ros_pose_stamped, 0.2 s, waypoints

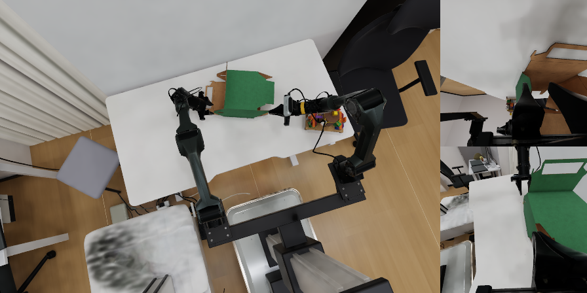R 348 -97 167, 29 80 -53, 94 -35 -1, 0. L 477 169 81, -14 -57 -81, 97 -24 0, 39. Camera 42 257 1255, 20 -6 -98, -29 -96 0
right_pose: {position: {x: 0.3476, y: -0.0965, z: 0.1674}, orientation: {x: -0.720, y: -0.495, z: -0.397, w: 0.281}}
right_gripper: {position: 0.0000}
left_pose: {position: {x: 0.4765, y: 0.1692, z: 0.0811}, orientation: {x: 0.749, y: 0.587, z: -0.244, w: 0.190}}
left_gripper: {position: 0.0393}

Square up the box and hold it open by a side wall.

right_pose: {position: {x: 0.3474, y: -0.0966, z: 0.1676}, orientation: {x: -0.718, y: -0.499, z: -0.393, w: 0.283}}
left_pose: {position: {x: 0.4676, y: 0.1551, z: 0.0738}, orientation: {x: 0.749, y: 0.586, z: -0.245, w: 0.189}}
left_gripper: {position: 0.0400}
